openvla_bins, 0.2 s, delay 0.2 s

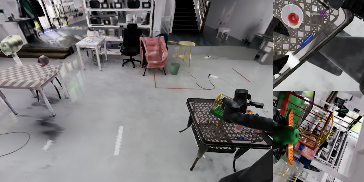R 1093 242 1239, -45 -56 70, 80 -59 4, 35. L 940 266 1119, 18 94 27, -70 32 -64, 38. Camera 1055, 0 -81 -59

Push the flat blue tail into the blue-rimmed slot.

128 128 128 128 128 128 0 129 130 129 131 138 135 103
